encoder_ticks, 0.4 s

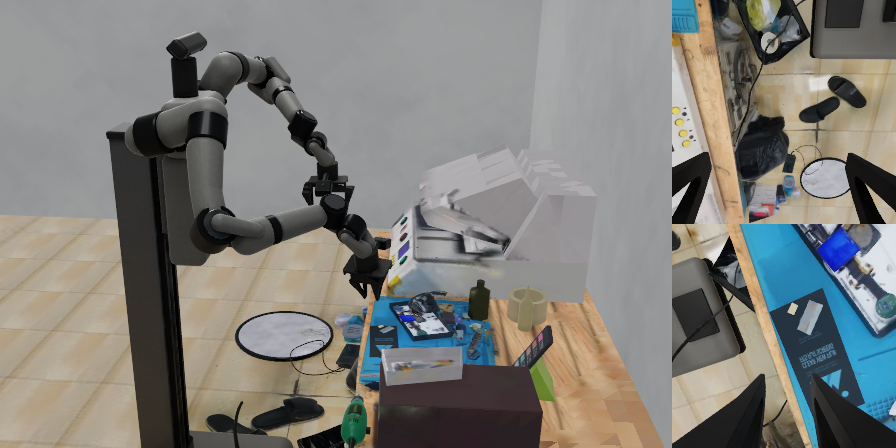R joints -17 40 -35 -118 -26 58 -69, 449 -116 114, 9 27 -96, 96 -29 1, 30. L joints -54 74 -74 -142 -7 57 -57, 309 184 218, 4 0 -100, -100 0 -4, 89. Camera 562 -1744 889, -11 93 -34, 99 12 0
1854,2505,1645,709,1748,2704,1267,30,1432,2888,1207,428,1964,2702,1405,89

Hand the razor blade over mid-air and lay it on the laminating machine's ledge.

1957,2295,1737,838,1721,2811,1430,30,1432,2888,1207,428,1964,2702,1405,89
